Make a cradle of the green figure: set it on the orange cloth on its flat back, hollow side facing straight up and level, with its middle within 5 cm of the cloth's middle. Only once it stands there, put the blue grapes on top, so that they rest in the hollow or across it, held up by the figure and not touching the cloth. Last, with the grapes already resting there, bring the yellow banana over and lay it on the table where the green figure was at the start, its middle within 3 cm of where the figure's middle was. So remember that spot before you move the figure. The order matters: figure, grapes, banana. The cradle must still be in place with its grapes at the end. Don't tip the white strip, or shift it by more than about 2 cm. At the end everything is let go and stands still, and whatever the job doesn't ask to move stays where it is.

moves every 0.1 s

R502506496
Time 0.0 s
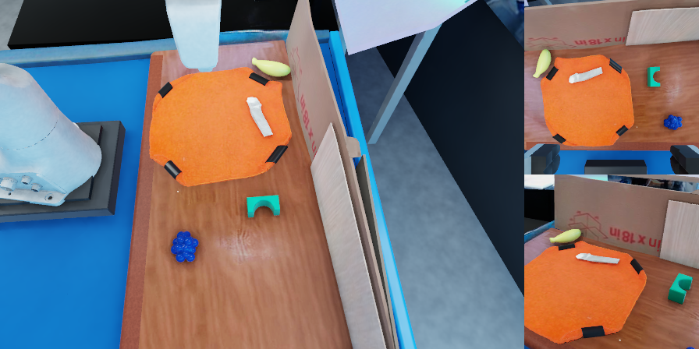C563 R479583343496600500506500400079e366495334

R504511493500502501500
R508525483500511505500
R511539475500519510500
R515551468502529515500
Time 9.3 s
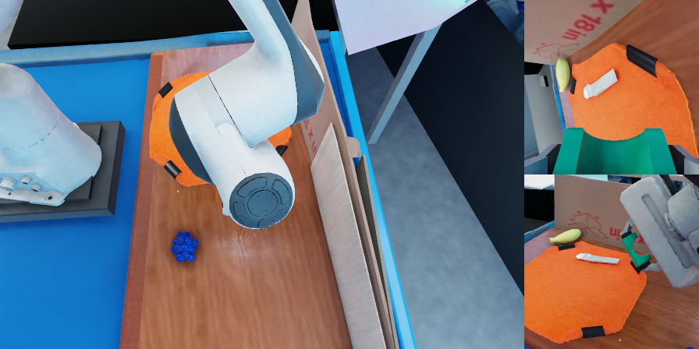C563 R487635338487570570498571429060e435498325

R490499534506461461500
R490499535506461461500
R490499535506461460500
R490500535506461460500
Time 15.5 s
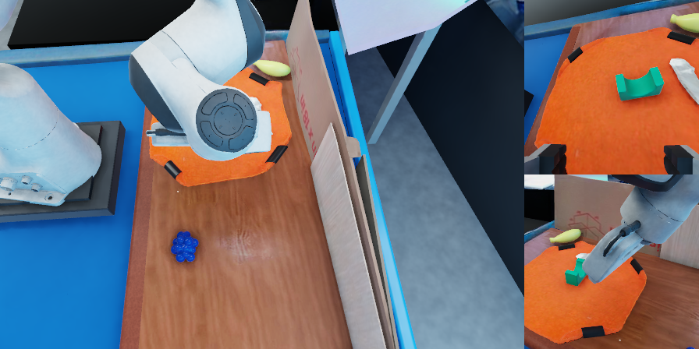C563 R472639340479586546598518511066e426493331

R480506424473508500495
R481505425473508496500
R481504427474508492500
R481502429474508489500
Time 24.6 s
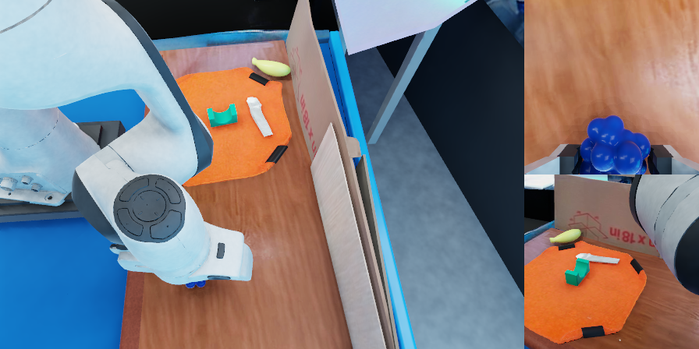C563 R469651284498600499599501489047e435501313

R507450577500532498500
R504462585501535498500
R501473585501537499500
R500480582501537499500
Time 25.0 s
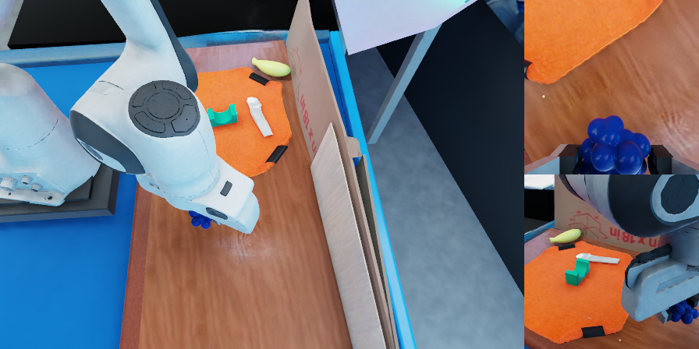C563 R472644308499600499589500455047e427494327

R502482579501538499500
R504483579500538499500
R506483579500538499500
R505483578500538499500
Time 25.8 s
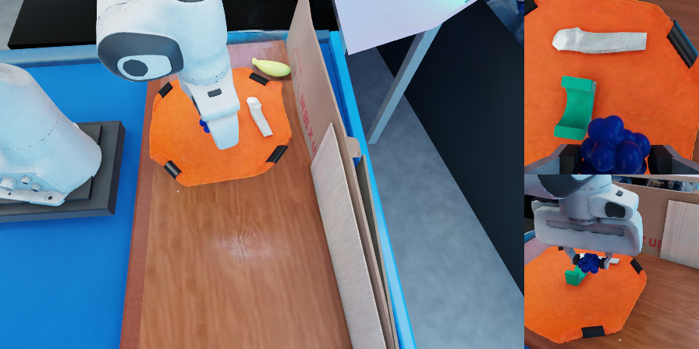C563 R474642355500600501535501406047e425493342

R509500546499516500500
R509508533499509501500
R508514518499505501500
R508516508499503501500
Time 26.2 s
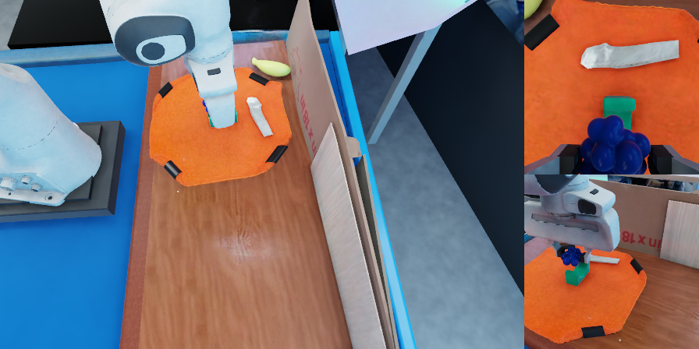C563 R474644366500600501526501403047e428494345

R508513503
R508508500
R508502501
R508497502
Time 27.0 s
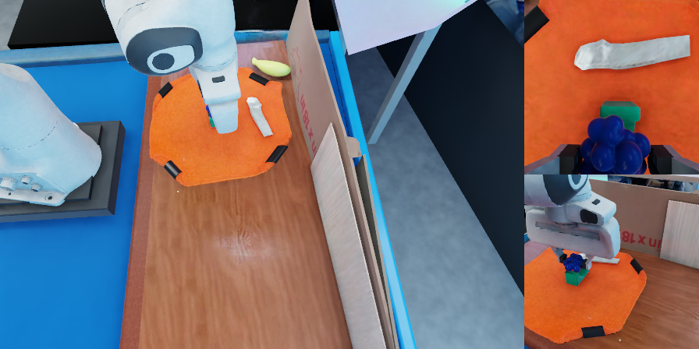C563 R476648366499600501525501403047e434497347

R504495501
R501496500
R499496499
R498497499
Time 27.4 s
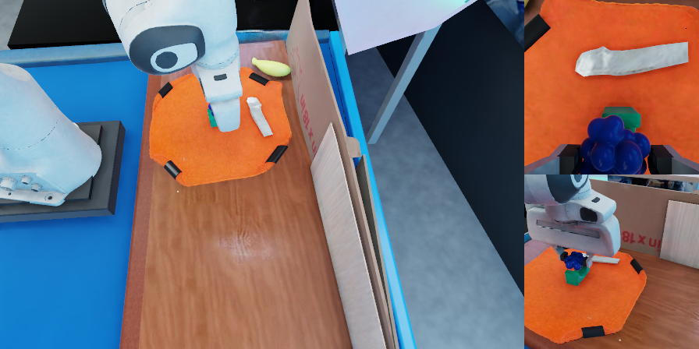C563 R477647366500600500524500403047e434497347

R498497499
R498497499
R499497499
R499497499
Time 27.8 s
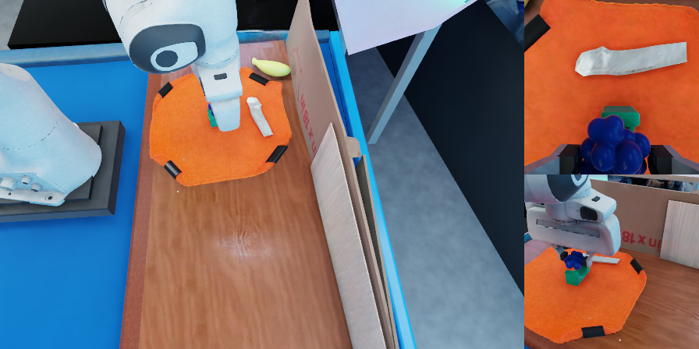C563 R477647366500600500524500403047e433497347

R498498499
R498499499
R498500499
R497501499
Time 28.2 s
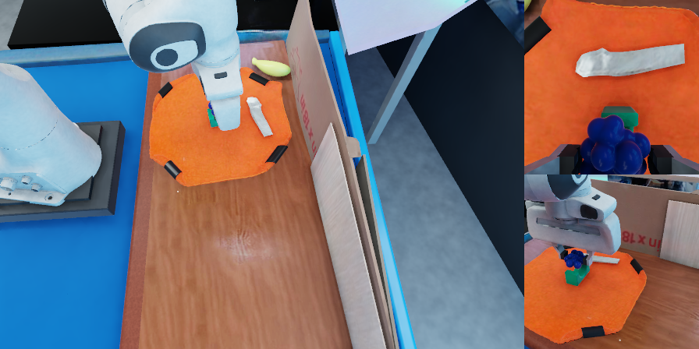C563 R477646366500600500524500403047e432497347

R498501499
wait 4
R502501500
R503502500
R503504500
R503505500
R503505500
R503505500
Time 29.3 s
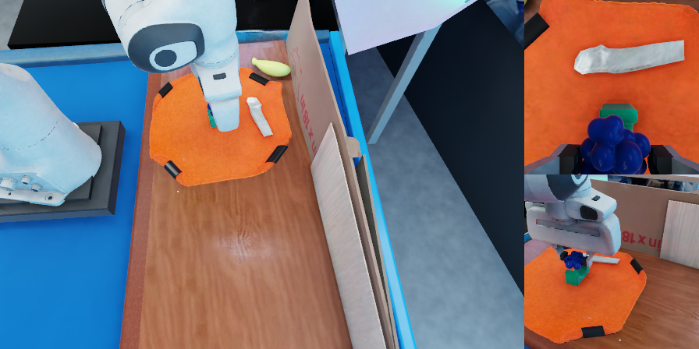C563 R476647366499600500524500403047e432497347

R503505501500500499518
R503505501500500499518
R502505501500500500512
R501506502
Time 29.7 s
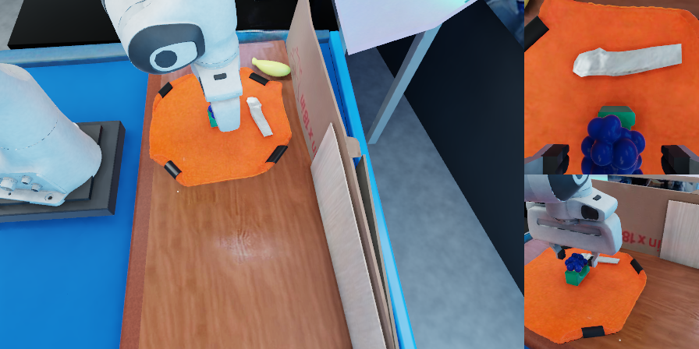C563 R477647366500600500525500403065e433497347

R501506502
R501505502
R502504502
R503502502
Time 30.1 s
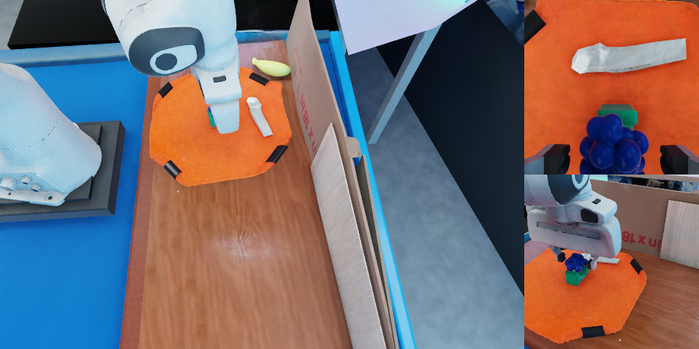C563 R477648366500600500524500403064e434497348

R503493502
R502485501
R507469509500502499500
R511454516500504499500
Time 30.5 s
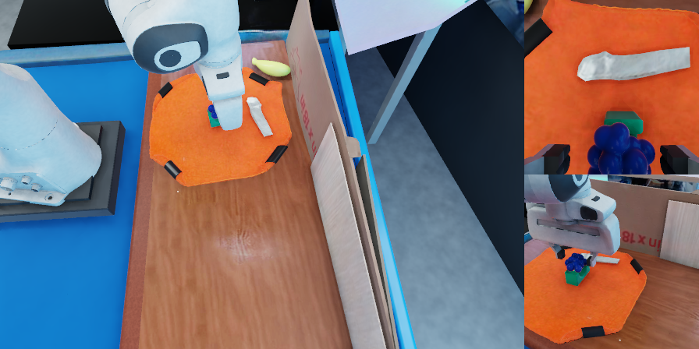C563 R478646368500600500524500403064e433497348

R525456533500509497500
R535463547501514494500
R540481556501517493495
R542498560500518493495
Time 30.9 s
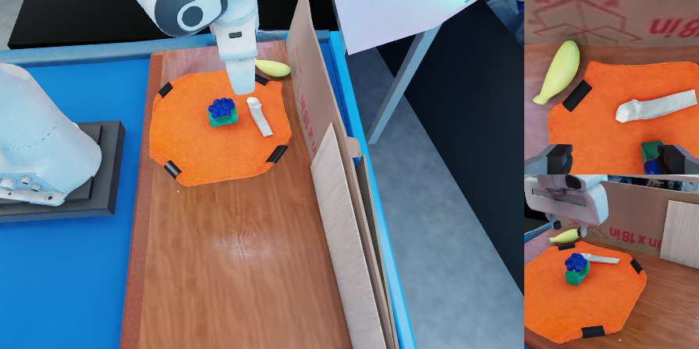C563 R489636383509600502510501401058e429495349

R541511558499517495500
R543519553498516496500
R537519539498511498500
R530515527498507499500
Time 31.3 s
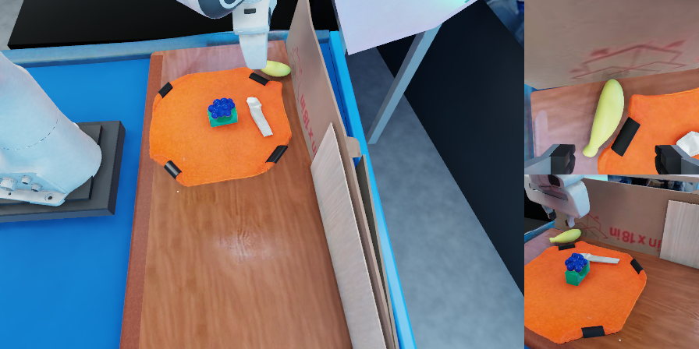C563 R499640400514599501495502400057e436501359

R519507512498503500500
R511500502
R506495497
R502493495
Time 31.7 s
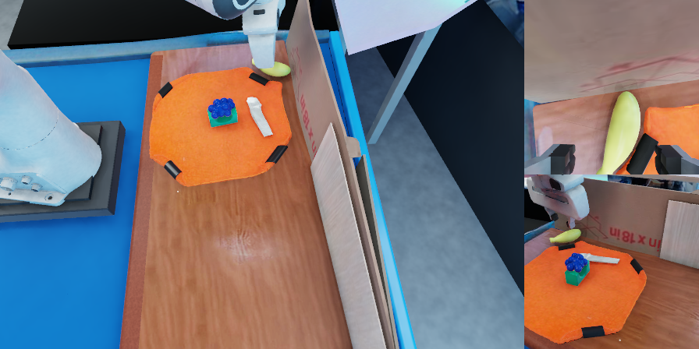C563 R503643402514599501494502400057e440504362

R501493495
R501493496
R500493498
R499493498
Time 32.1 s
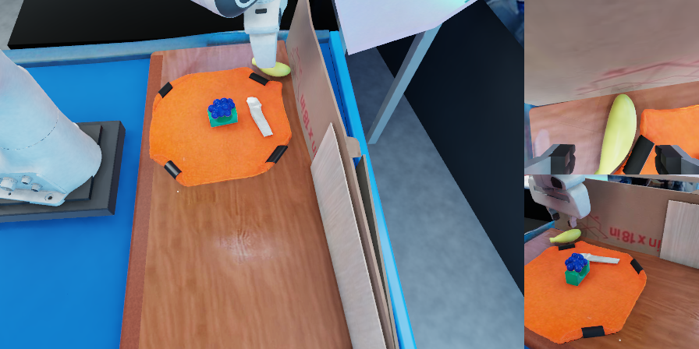C563 R504642402514599499493500400057e439504362

R498494499
R498496499
R497499499
R496501499
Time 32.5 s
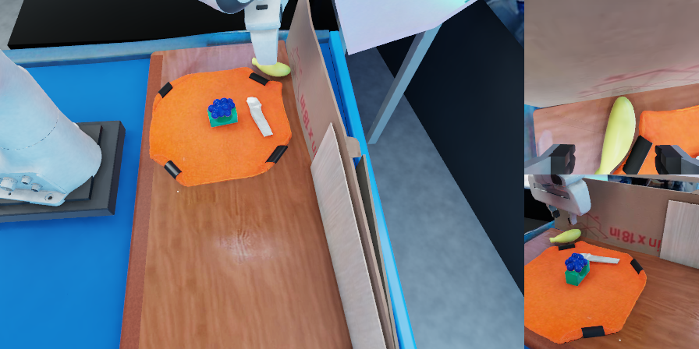C563 R504641402514599499493500400057e438503361

R496502499
R497501499
hold
hold
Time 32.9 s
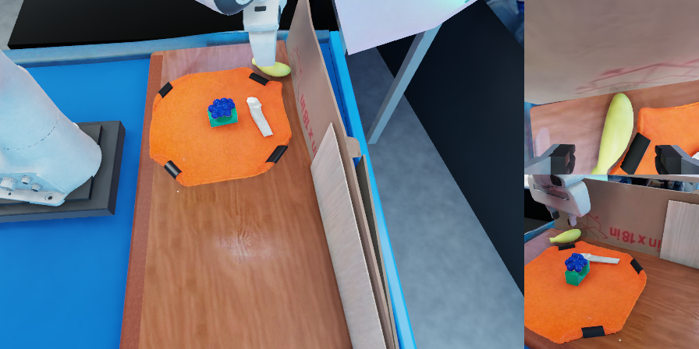C563 R503641401514599499493500400057e438503361

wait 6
R501505500
R502510499
R504521497
R506531495
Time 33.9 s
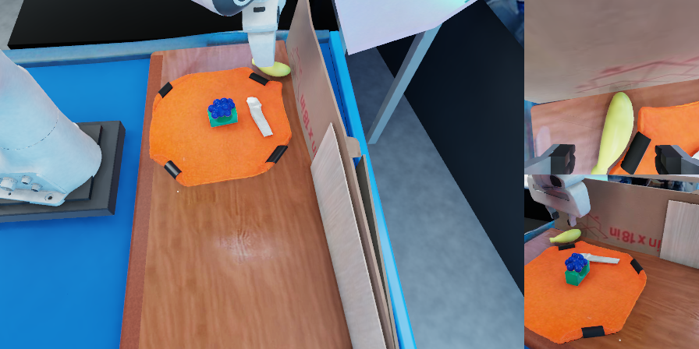C563 R503642401514599500494500400057e439504361

R508538496
R508541497
R509536500
R510530503
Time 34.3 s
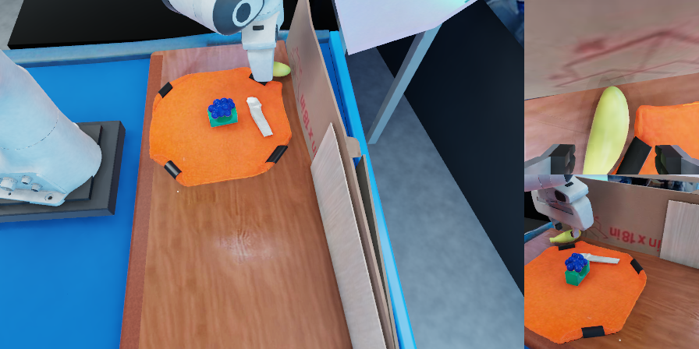C563 R502650399513599500494501400057e443508364

R512523504
R512520504
R511517504
R511516504
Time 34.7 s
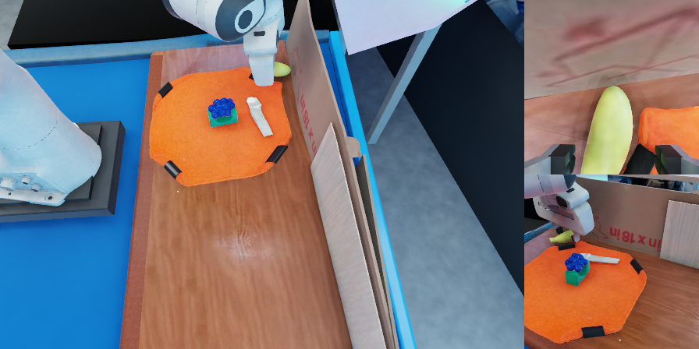C563 R503653399513599500494501400057e445510366

R510514503
R510513503
R510512503499501499495
R510511503499501499495
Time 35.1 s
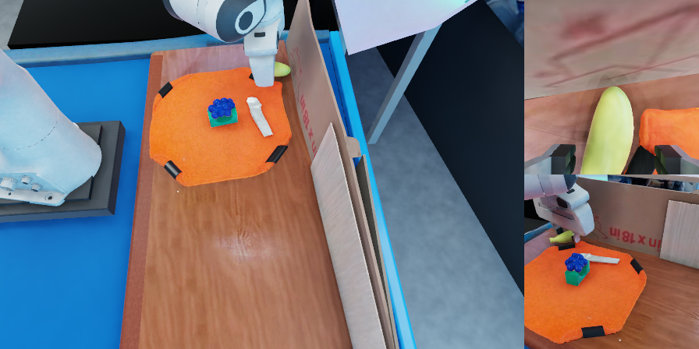C563 R503653399513599500494501400052e446511366

R509511503499501499494
R508511503499501500494
R506509503499500500494
R503506501500500500494
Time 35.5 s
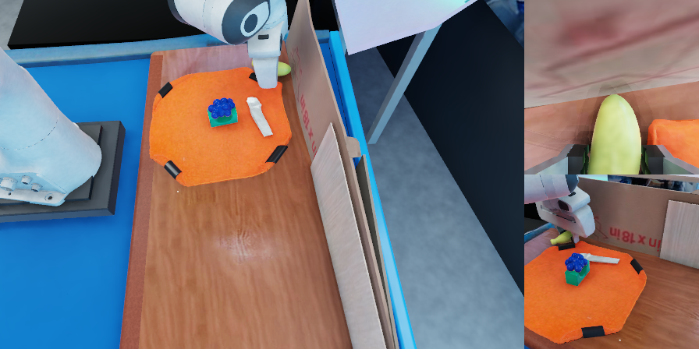C563 R505656400514599499493500400039e447513368

R501502500500500500494
R500501499500500500494
R499499501501500500494
R497498503501499500495
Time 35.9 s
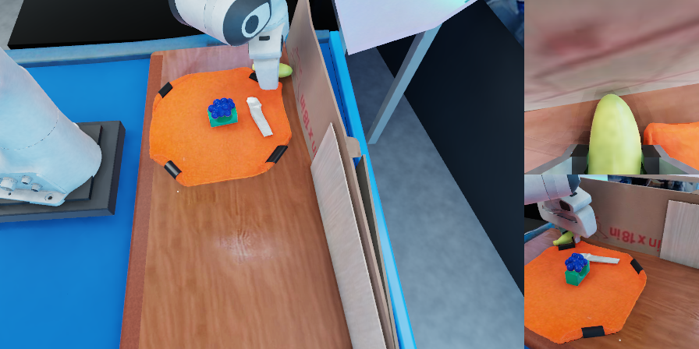C563 R505656399514599498493499400033e447513368

R497498502501499500495
R497498502500499501507
R497498502
R497498502
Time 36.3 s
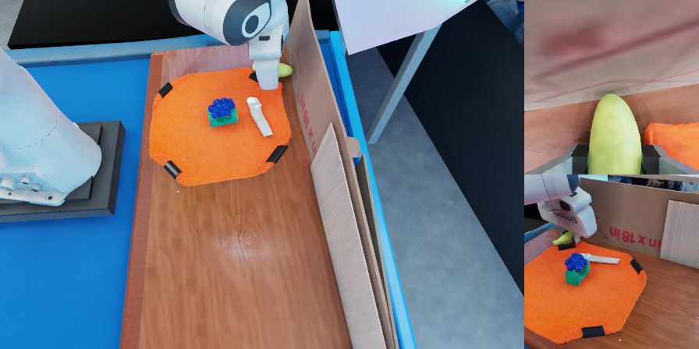C563 R506656399514599498493499400032e447513368

R497498502
R497498502
R497498502
R497498502
R497498502
R497498502
R497498502
R497498502
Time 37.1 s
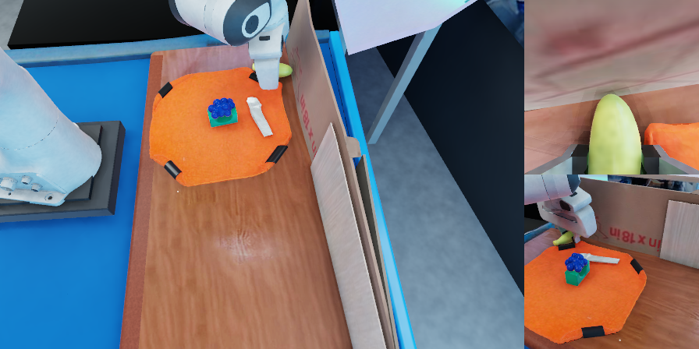C563 R505656399514599499493499400032e447513368

R497498502
R497498502
R497491502
R497484502
R497465496
R499446485
R500440458
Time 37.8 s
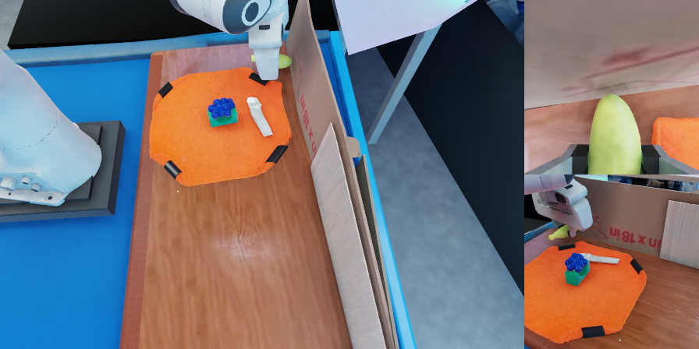C563 R505650402514599499495500400032e444509365

R497440434
R491456414
R487471405
R484484405
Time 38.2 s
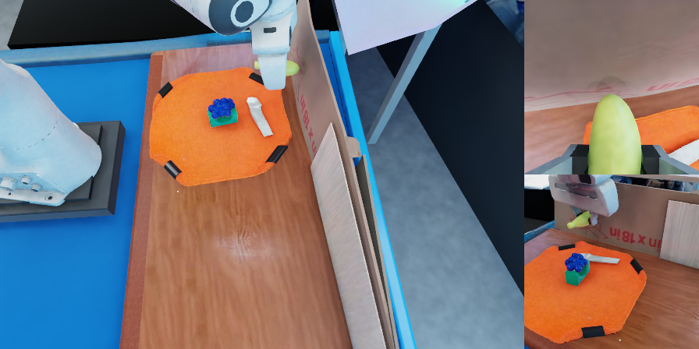C563 R507638380513599498495498400032e437500352

R484491409
R485493412502502499500
R487493414502502499500
R487493414502502498500
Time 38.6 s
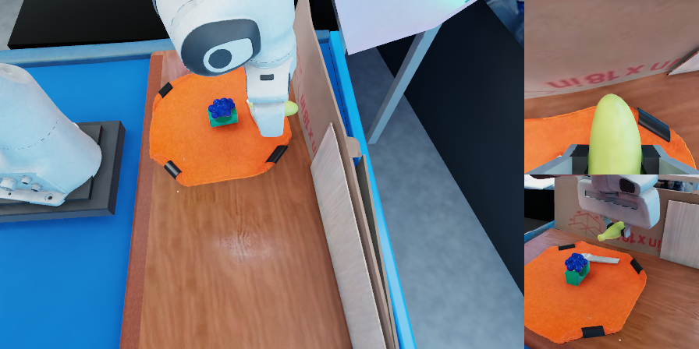C563 R505638354512599498495498400032e435497341

R488492415502502498500
R488493416
R487494416
R488505423
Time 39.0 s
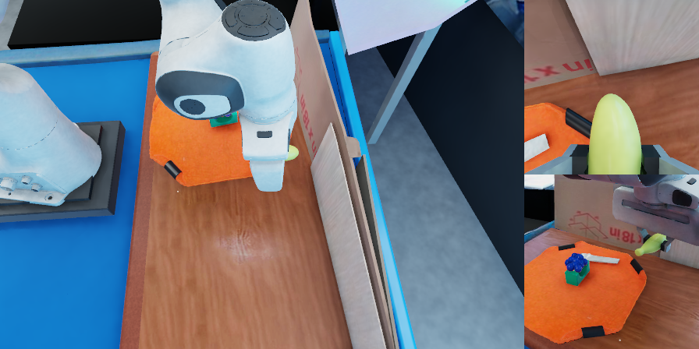C563 R504638329512599499495500400032e435497332

R488516430
R490528450
R492540468
R495541484
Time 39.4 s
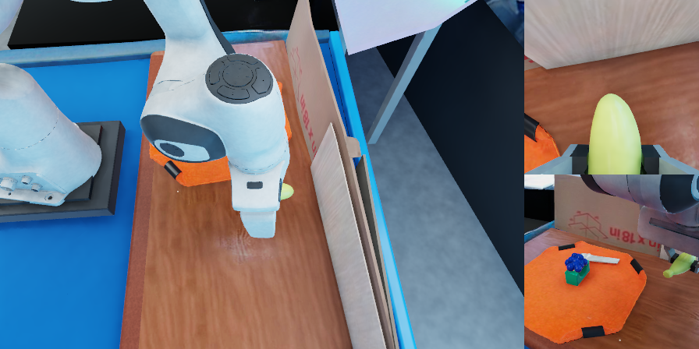C563 R501644314514599499494500400032e438500324

R499537492
R501529492
R502523490
R501515489
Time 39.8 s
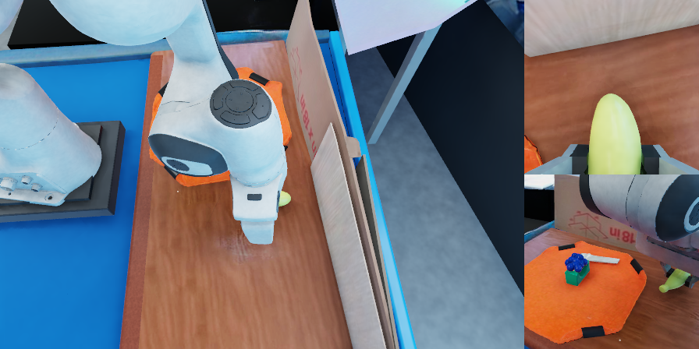C563 R501652315513599501494502400032e446505321

R500511489
R500506489
R499504489
R499503489
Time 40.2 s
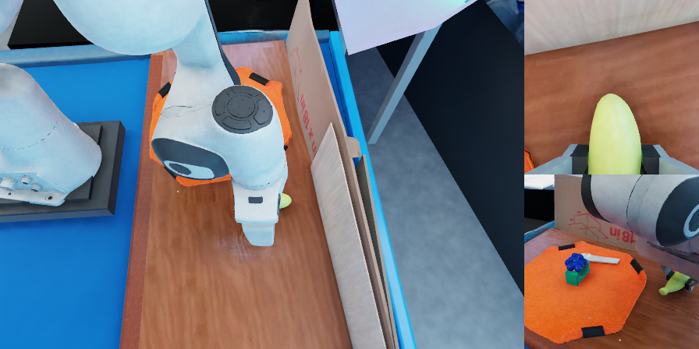C563 R501654315513599501494502400032e448507320

R499502489
R499502489
R498502489
R498503491
R499503495
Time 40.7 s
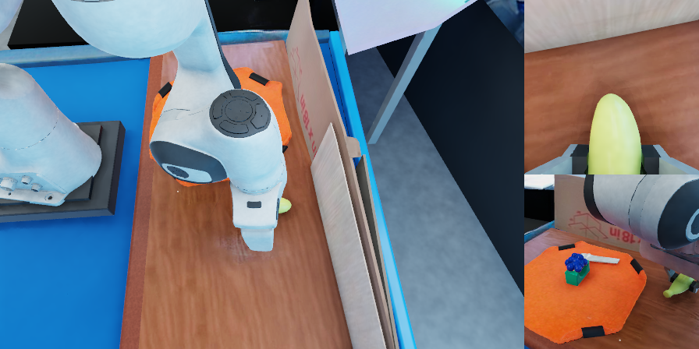C563 R501654312514599500493500400032e448507321

R499502499
hold
hold
hold
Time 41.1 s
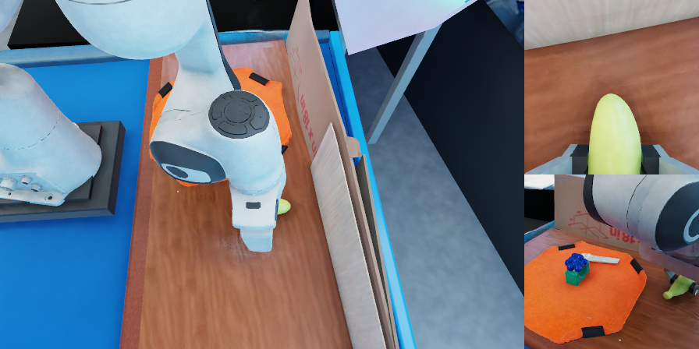C563 R501655312514599499493500400032e449507321

hold
hold
R500499499500500500532
R500499500500500500532
R500499500500500500521
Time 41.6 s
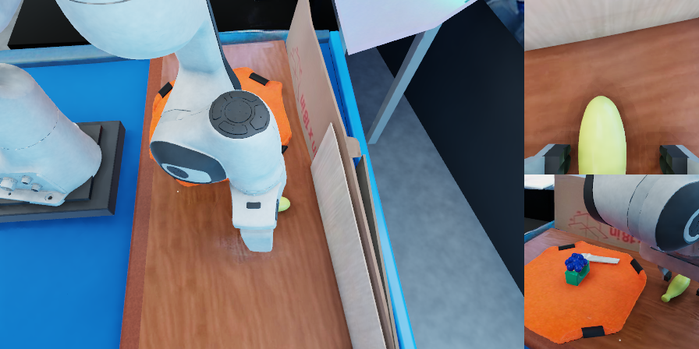C563 R501655312514599499493500400064e449507321

hold
hold
hold
hold
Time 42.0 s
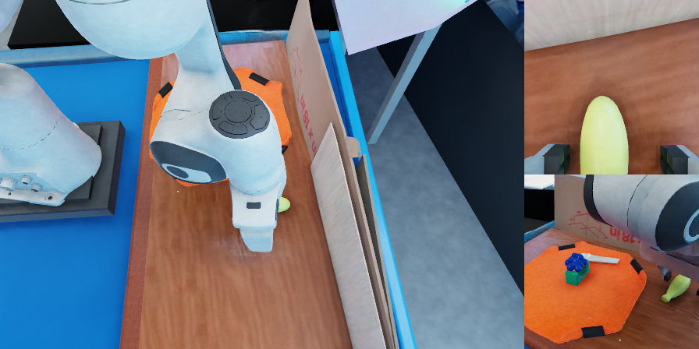C563 R501655312514599499493500400064e449507321

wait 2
R500493500
R500487500
R499468501
R497451503
R491433510500500504500
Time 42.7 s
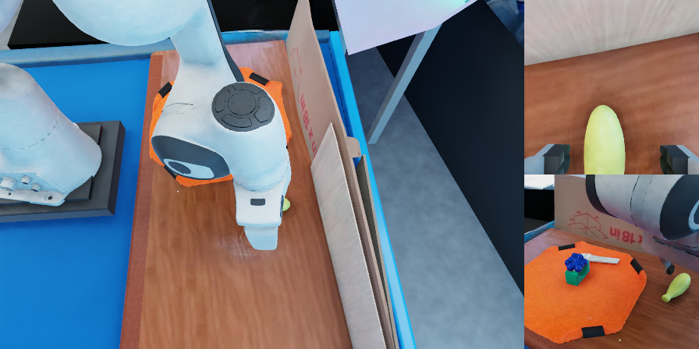C563 R503649312514599499494500400064e443504323

R484422517501500507500
R476418525500500509500
R470419531500500509500
R466428533500501508500
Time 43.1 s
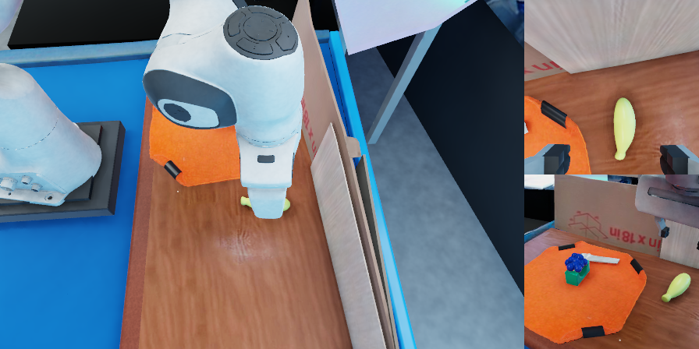C563 R501627319506600501495501400064e423492331

R465438534499502508500
R470455528499502506500
R475469521499503504500
R481485511499503502500
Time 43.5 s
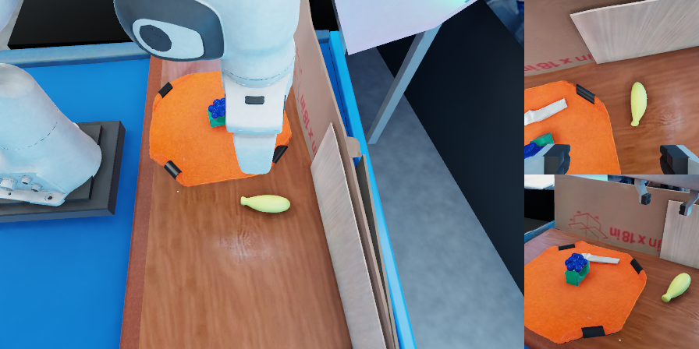C563 R496612327501600501496501400064e405489338

R485495505499503502500
R487501501499503502500
R488502501499503502500
R490501501499503502500
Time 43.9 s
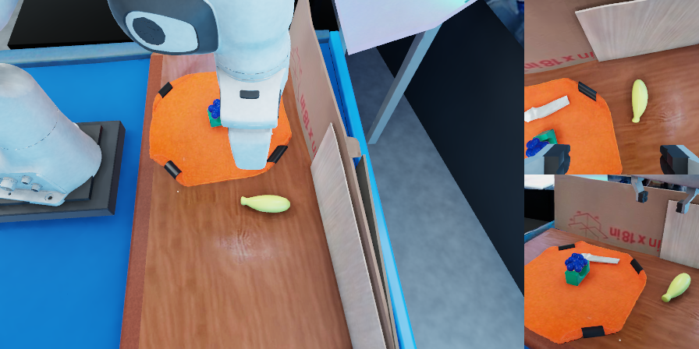C563 R495612328501600501496501400064e402488339

R490500501499503502500
R492499501499503501500
R494498500
R496497499
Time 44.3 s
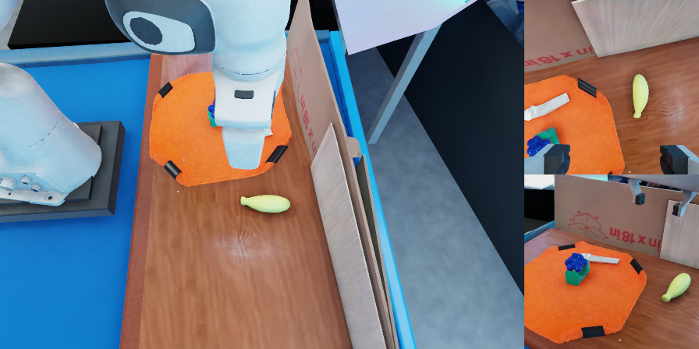C563 R493613328500600501493501400064e402488339

R497497499
R499498498
hold
hold
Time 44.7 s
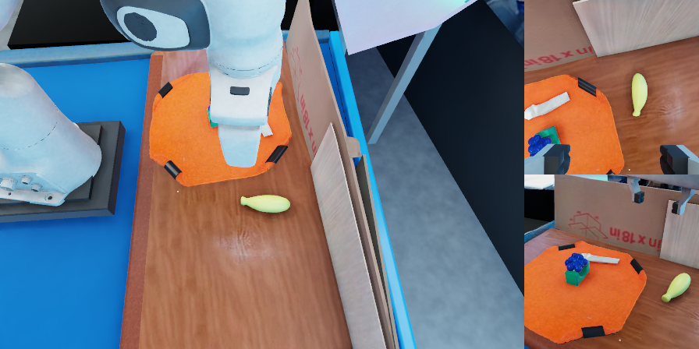C563 R492612328500600500493500400064e400488340

R501501498
R501501499
hold
hold
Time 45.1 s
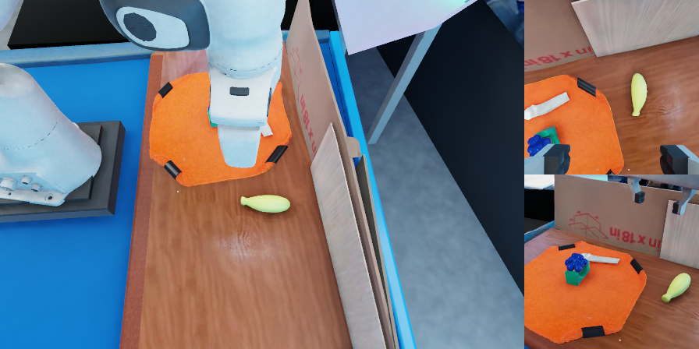C563 R492612328500600500493500400064e400488340

hold
hold
hold
hold
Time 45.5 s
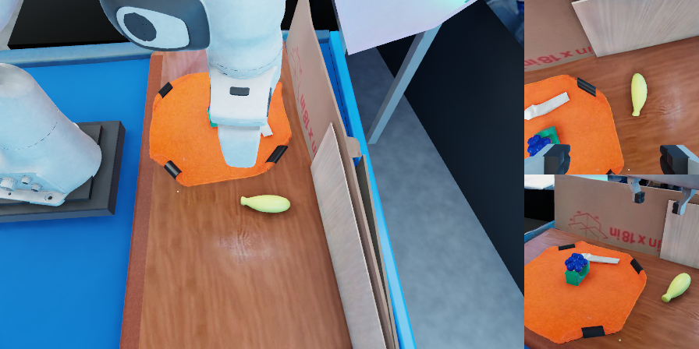C563 R492612328500600500493500400064e400488340

hold
hold
hold
hold
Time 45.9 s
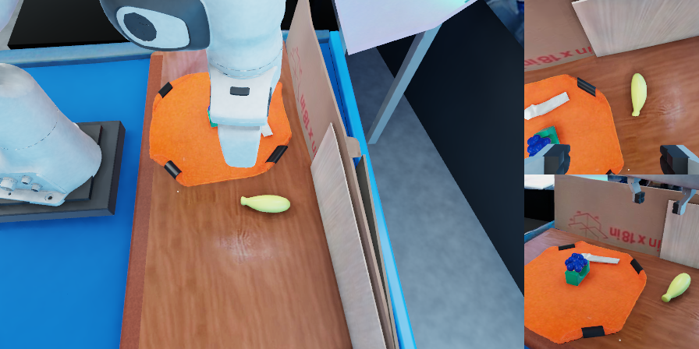C563 R492612328500600500493500400064e400488340

done
